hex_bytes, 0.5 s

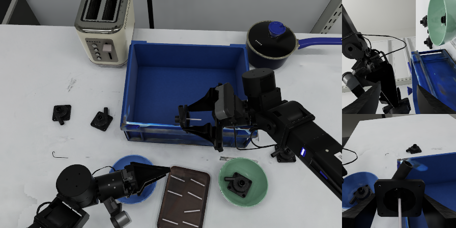R 41 594 281, -92 38 7, 11 9 99, 53. L -21 603 153, 96 7 27, -9 99 8, 40. Camera 776, 0 90 44, 100 0 0

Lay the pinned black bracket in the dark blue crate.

7A1AF996D5C86B9965D9B90588E81F67373A58F9E5
